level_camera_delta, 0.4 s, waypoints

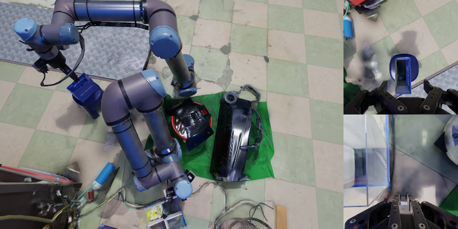R 47 1119 -28, -1 100 0, -31 0 95, 22. L -520 798 515, 1 100 0, -77 1 64, 88. Camera 1132, 0 94 35, 100 0 0

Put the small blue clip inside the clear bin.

R499498499499500500486 L500500500
